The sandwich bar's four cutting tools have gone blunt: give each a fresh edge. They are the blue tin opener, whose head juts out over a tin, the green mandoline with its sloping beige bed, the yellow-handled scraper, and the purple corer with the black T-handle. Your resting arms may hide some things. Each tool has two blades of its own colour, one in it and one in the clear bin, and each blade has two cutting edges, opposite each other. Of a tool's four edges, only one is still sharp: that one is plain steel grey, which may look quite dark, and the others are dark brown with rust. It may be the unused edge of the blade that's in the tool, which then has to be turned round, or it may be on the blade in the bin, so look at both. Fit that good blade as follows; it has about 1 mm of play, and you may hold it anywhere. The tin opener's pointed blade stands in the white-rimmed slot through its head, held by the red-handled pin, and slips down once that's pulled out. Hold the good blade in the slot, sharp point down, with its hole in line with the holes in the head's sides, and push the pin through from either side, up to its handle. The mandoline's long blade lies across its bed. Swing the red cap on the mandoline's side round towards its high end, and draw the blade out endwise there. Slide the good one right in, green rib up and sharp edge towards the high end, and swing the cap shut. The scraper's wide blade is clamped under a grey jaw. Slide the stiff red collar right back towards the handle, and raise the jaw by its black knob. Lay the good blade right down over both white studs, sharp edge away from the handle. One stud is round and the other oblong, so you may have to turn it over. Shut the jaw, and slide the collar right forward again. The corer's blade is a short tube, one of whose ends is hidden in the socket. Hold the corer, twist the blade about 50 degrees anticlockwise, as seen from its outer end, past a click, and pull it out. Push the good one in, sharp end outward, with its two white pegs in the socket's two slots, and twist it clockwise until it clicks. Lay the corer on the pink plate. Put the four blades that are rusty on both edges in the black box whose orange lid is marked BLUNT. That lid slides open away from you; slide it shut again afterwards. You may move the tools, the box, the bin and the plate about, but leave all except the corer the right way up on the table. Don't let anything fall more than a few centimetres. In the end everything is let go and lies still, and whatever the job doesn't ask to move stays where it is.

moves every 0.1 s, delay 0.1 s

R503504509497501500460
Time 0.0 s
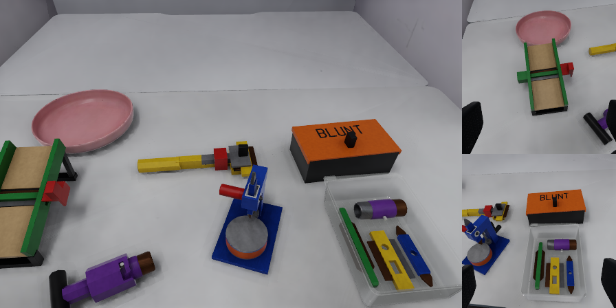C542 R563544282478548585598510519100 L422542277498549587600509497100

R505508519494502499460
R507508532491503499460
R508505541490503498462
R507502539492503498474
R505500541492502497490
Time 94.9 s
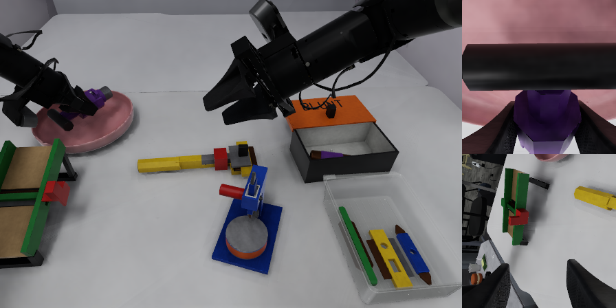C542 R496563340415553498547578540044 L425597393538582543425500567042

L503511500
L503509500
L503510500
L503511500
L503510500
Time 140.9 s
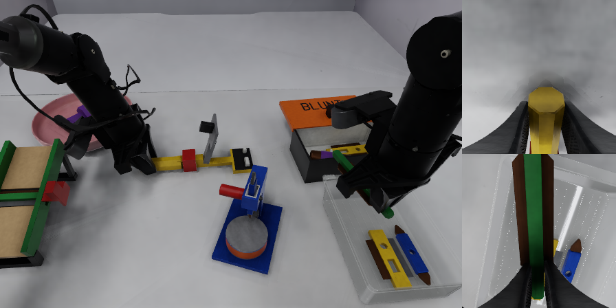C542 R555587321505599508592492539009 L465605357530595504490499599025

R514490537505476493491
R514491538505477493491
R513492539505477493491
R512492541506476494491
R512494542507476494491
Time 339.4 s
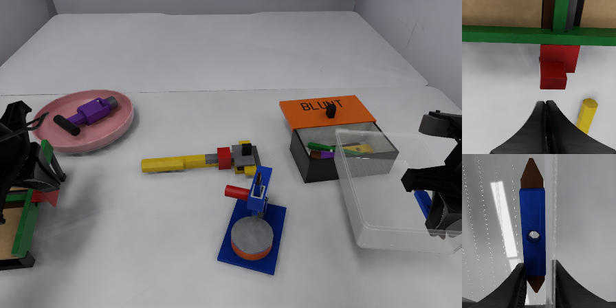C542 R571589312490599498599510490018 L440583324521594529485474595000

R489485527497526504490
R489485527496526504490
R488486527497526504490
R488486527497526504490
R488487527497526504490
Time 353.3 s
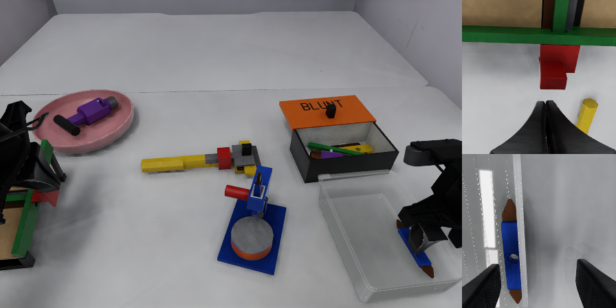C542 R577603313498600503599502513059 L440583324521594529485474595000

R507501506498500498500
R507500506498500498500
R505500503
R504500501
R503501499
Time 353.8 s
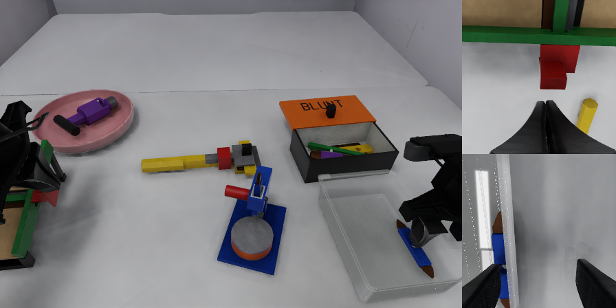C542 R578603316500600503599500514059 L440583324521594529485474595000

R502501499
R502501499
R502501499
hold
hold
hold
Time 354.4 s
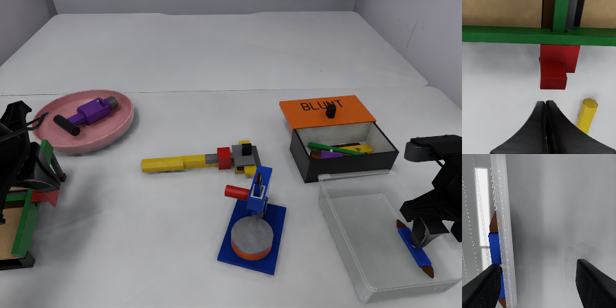C542 R579603316500600501599500513059 L440583324521594529485474595000

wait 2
R500501500
R500502500
R500504501
R500505501
R500506501
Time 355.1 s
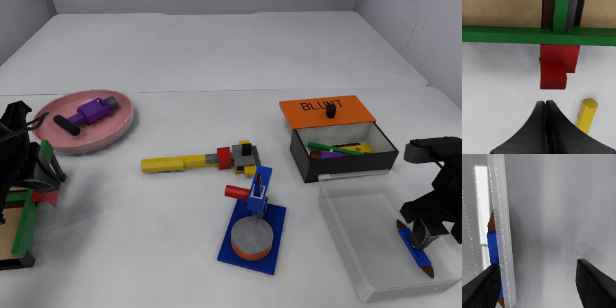C542 R579604315500600500599500513059 L440583324521594529485474595000

R500507501
R500506502
R500506501
R500504500
R500500500500500500500
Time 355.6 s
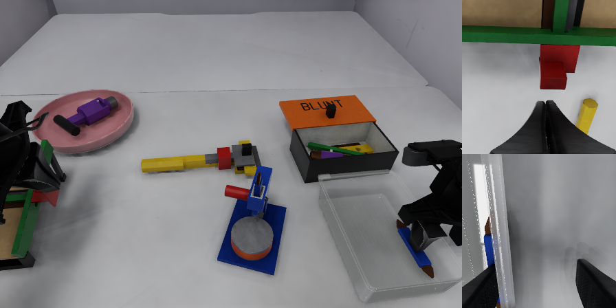C542 R579605315500600499599500513059 L440583324521594529485474595000

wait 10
R497500500
R495500499
R492499499
R490499498
R487499498
R485499497
R485499497
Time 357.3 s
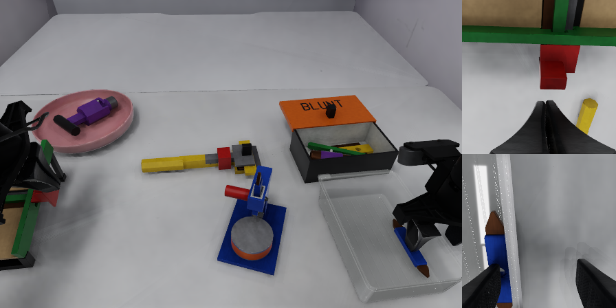C542 R577605315500600500599500512059 L440583324521594529485474595000

R487501496
R490502496
R490504496
R490505496
R491506496
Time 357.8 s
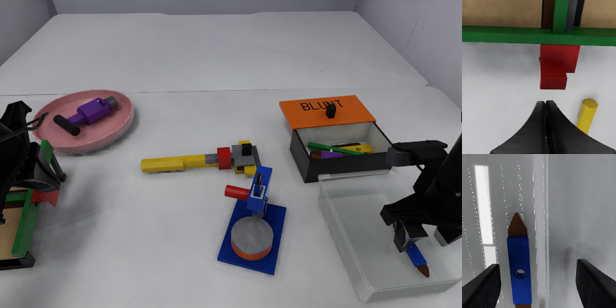C542 R573605315500600500599500512059 L440583324521594529485474595000

R492506496
R493505496
R494504496
R496504497
R497503497
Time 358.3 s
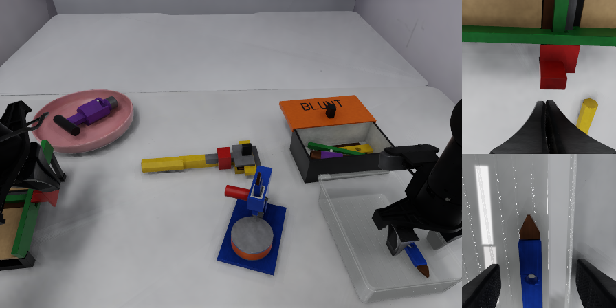C542 R571607315500600500599500512059 L440583324521594529485474595000

R497502497
R500500500
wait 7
R501496502500501500500
R503492505
R506490512
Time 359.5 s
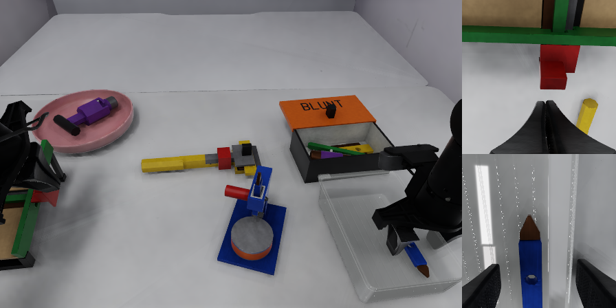C542 R571607315500600500599500513059 L440583324521594529485474595000

R509488518
R513490523501501500500
R514494523
R511496517
R509498514
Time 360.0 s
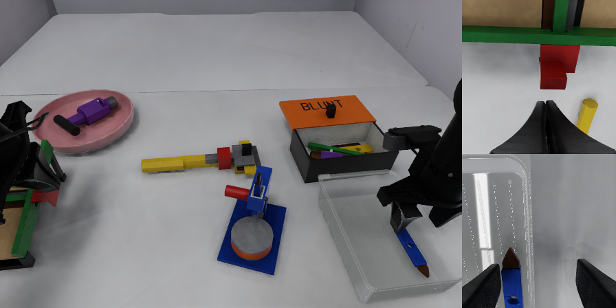C542 R575604324501600502599499513059 L440583324521594529485474595000

R508499513
R507500513
R506499511
R504500508
R504501507
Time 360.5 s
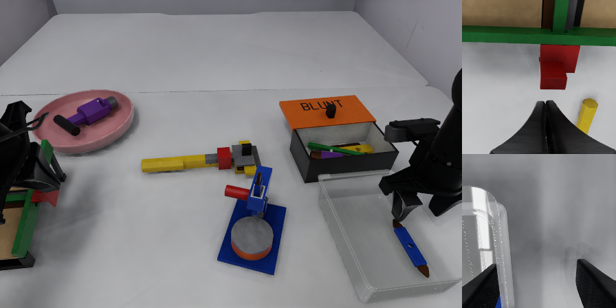C542 R578605329501600501599499514059 L440583324521594529485474595000

R503502507
R503500506
R502501504
R502501503
R501500502
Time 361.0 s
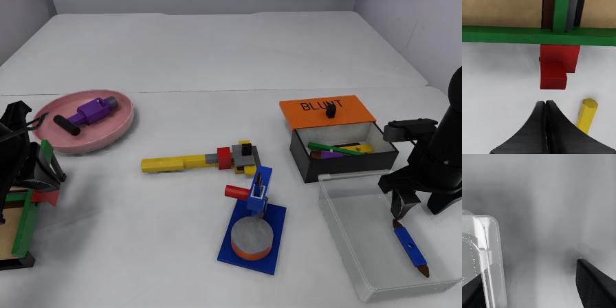C542 R578607331501600500599499514059 L440583324521594529485474595000

R501499502
hold
hold
hold
hold
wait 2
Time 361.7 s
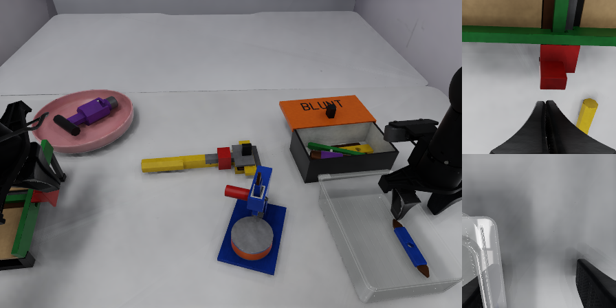C542 R579607331500600500599499513059 L440583324521594529485474595000

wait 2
R500499498
R500500495
R501500492
R501500488
R501500487
R501500487
R501499491
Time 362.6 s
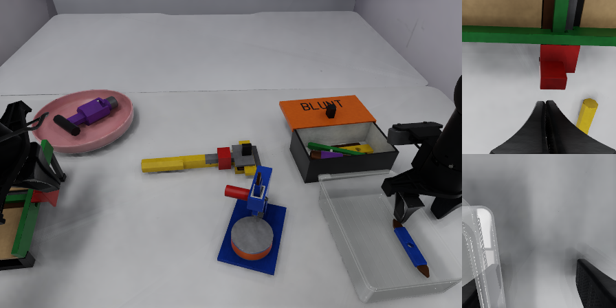C542 R579607329500600500599500512059 L440583324521594529485474595000

R500499493
R497499495
R494499495
R491499496
R489499495
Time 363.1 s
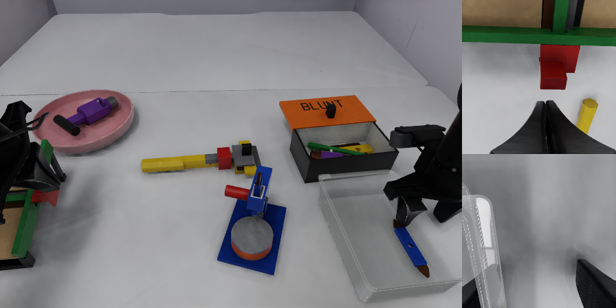C542 R579607327500600500599500511059 L440583324521594529485474595000

R489499495
R490500495
R493500496
R496499497
R500499496
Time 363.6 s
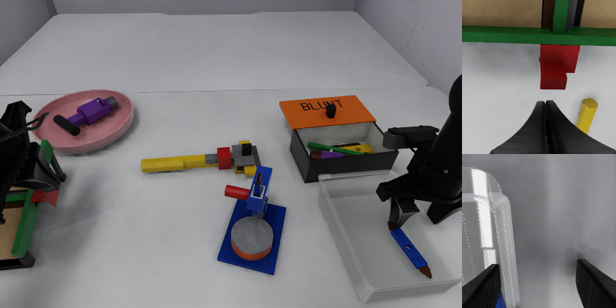C542 R576607326500600500599500511059 L440583324521594529485474595000

R503499495
R506500494
R508500493
R508499493
R507499494
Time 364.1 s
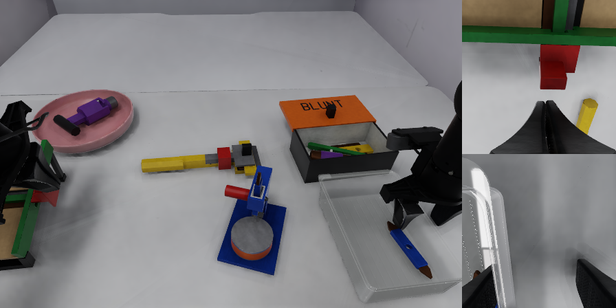C542 R578607326500600500599500511059 L440583324521594529485474595000

R504500492
R503500490
R502500487
R502500484
R502500482
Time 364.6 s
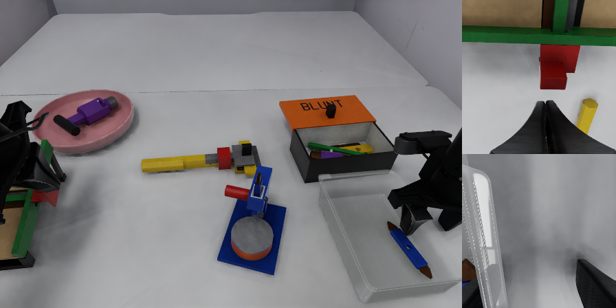C542 R580607323500600500599500511059 L440583324521594529485474595000

R502500482
R501500484
R501499486
R501500490
R501499494
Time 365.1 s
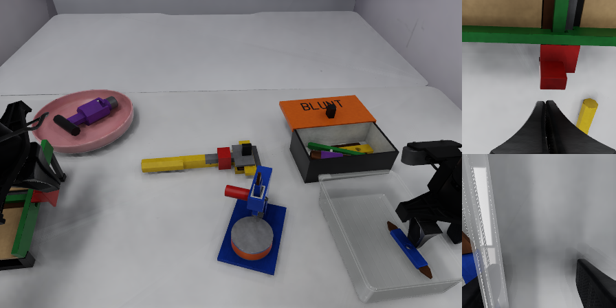C542 R580607317500600500599500511059 L440583324521594529485474595000

R497499497
R494499497
R490500496
R487500496
R486500496
R486499496
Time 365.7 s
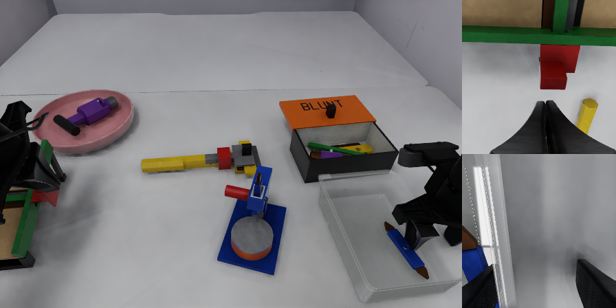C542 R578607317500600500599500511059 L440583324521594529485474595000

R489499496
R490500496
R491500496
R491500496
R492499496
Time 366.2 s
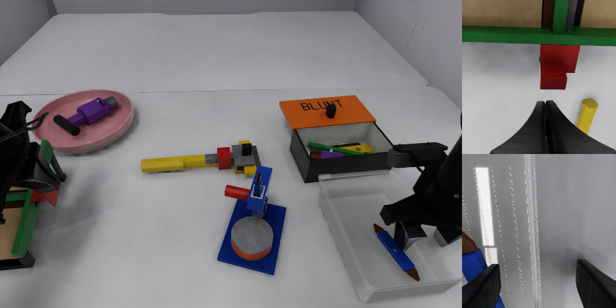C542 R574607316500600500599500511059 L440583324521594529485474595000

R492499496
R494499496
R497500496
R498500496
R499500497
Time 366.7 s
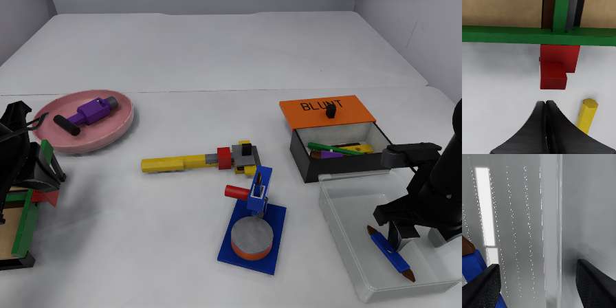C542 R572607316500600500599500510059 L440583324521594529485474595000

R499500497
R499500497
R499499497
hold
hold
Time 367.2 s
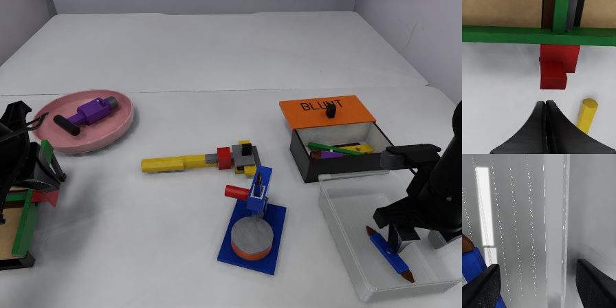C542 R571607315500600500599500511059 L440583324521594529485474595000

hold
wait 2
R502496500
R503491501
R503482500
R503474500
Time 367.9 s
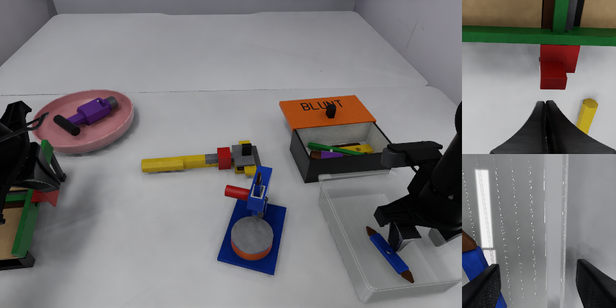C542 R571605315500600502599499512059 L440583324521594529485474595000

R499467501499499500500
R495463502500497500500
R487468502500493501500
R480475503501490501500
R476487504500488501482
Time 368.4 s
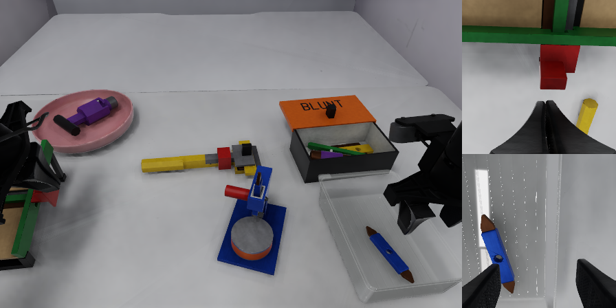C542 R570593316501600503599498516059 L440583324521594529485474595000

R477496504499489501482
R480501504499491501491
R484503503498493500500
R487504503498495500500
R490504503498496501500
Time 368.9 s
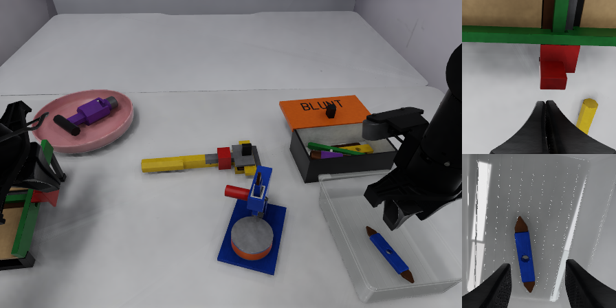C542 R563592317501600503596498529042 L440583324521594529485474595000

R491505503498497501500
R491505504498497501500
R491506504499496501500
R491505504499497501500
R493503504
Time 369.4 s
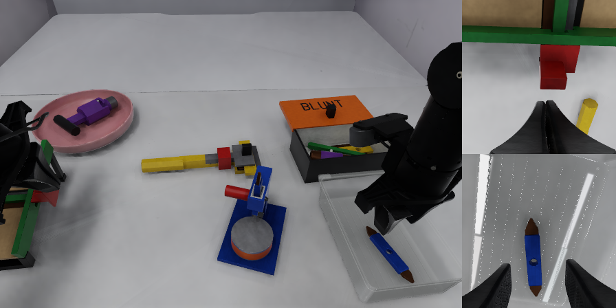C542 R560594316501600501594499535042 L440583324521594529485474595000

R495501504
R496500505
R496500505
R496500504
R497500504
R497500503
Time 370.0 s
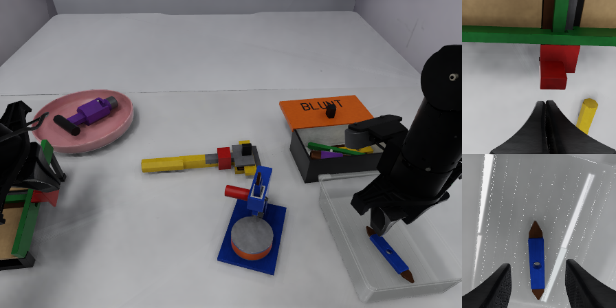C542 R559595317501600500593499536042 L440583324521594529485474595000

R498500502
hold
hold
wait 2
R500506501
R500513501
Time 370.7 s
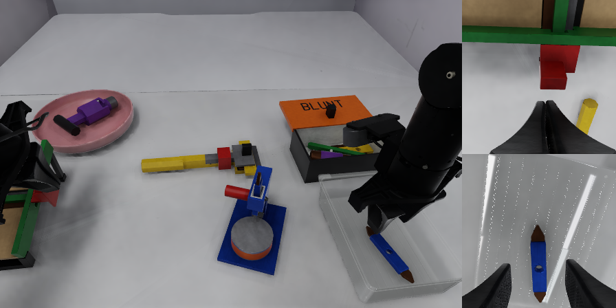C542 R559595317500600500593500536042 L440583324521594529485474595000

R500519501
R500521499
R501520496
R502513495
R502511496
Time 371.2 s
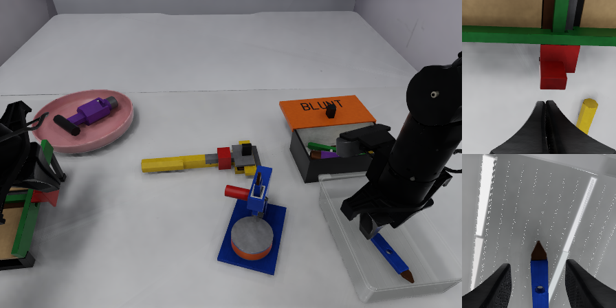C542 R558601319500600501593500536042 L440583324521594529485474595000

R503511496
R503512495
R503512494
R503509494
R504509495
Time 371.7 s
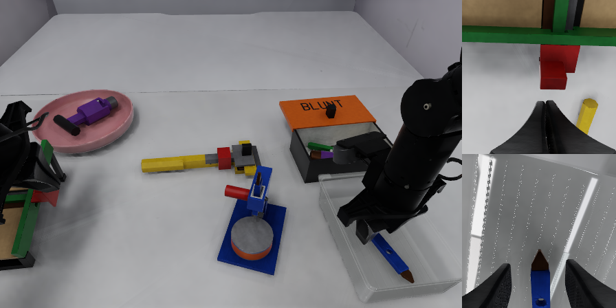C542 R557605319499600501593500536042 L440583324521594529485474595000

R504509495
R504507494
R504505494
R504503494
R504503495
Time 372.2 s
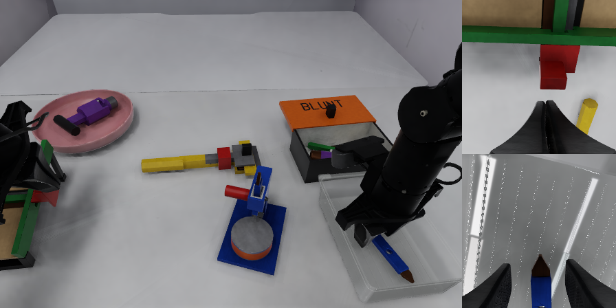C542 R557607319499600501593500536042 L440583324521594529485474595000

R504503494
R504503494
R503502496499500499460
R503502497499500499460
R502502497499500499473
R501501497499500499485
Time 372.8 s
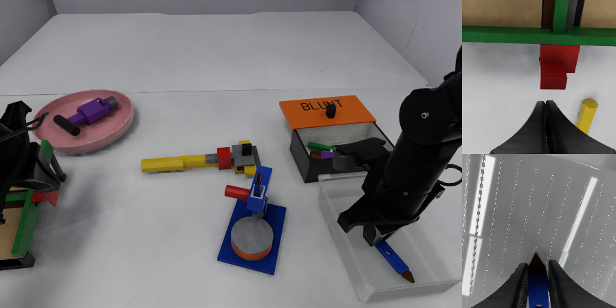C542 R558607319500600501593500536015 L440583324521594529485474595000

R501501497499500499485
R501501497500500499485
R501501497
R501501498
R501501498
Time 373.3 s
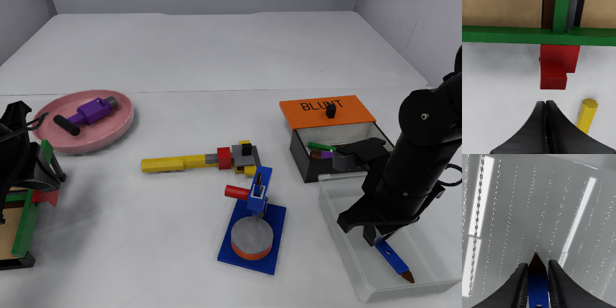C542 R558607319500600502593499536015 L440583324521594529485474595000

R500501498
R500501498
R500501498
R501501498
R501501498
R501501498
R500501498
R500495498
R500489497
R500480497
R499472500
R500465504
R499462509502502501490
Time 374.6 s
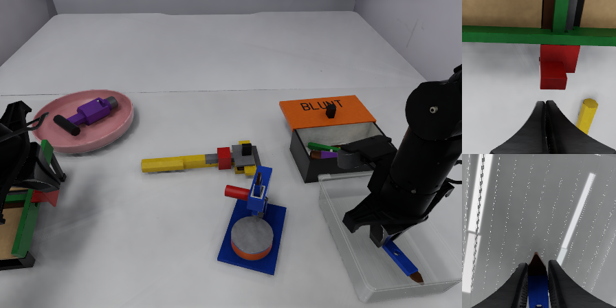C542 R559603316502600499593499536015 L440583324521594529485474595000

R500463518504506501490
R501465523505509501490
R505470532507514501490
R508472538509518500490
R510475543510521500490
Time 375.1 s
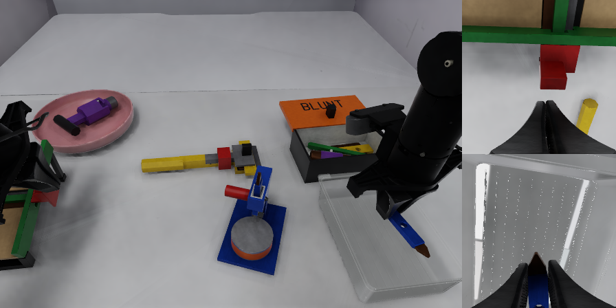C542 R560592322502600503596497527015 L440583324521594529485474595000

R511478545510522499490
R512481545509523499490
R512481545509523500490
R512482544509523500490
R512482544509523500490
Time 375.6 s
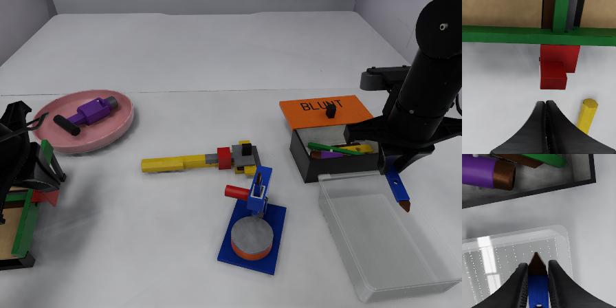C542 R564587339506599513600494497015 L440583324521594529485474595000

R511484544509523500490
R511485544509523500490
R509487543509523500490
R508488540509521500490
R506489530507516500490
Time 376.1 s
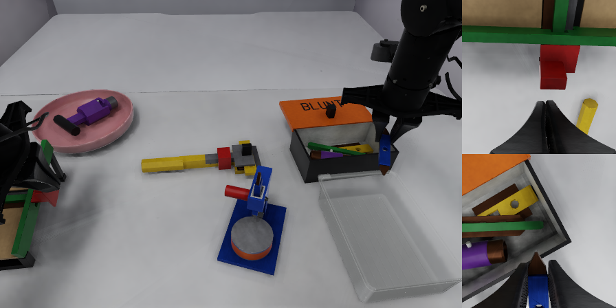C542 R568585355513597520594495466015 L440583324521594529485474595000

R504490526506513500490
R502491524506512501490
R501492523506511501490
R500492520505509501490
R499491516504506500490
